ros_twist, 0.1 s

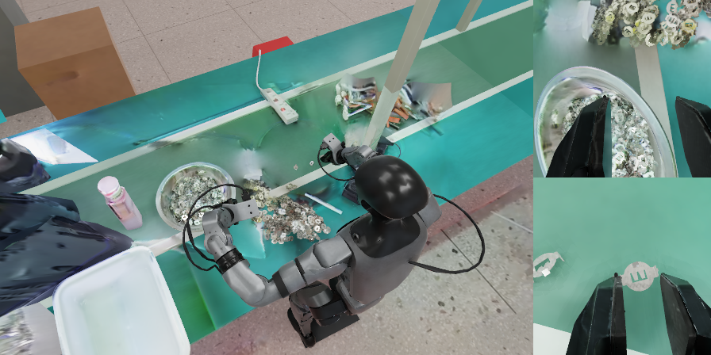R 425 -154 13, 65 20 -73, 30 -95 1, 21. L 276 267 178, 45 -47 -76, -83 10 -55, 36. Camera -172 379 1050, 49 -23 -84, -43 -90 0

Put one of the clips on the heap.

right_twist: {linear: {x: -0.027, y: 0.035, z: 0.107}, angular: {x: 0.01, y: 0.06, z: 0.09}}
right_gripper: {position: 0.018}
left_twist: {linear: {x: 0.000, y: 0.000, z: 0.000}, angular: {x: 0.00, y: 0.00, z: 0.00}}
left_gripper: {position: 0.036}
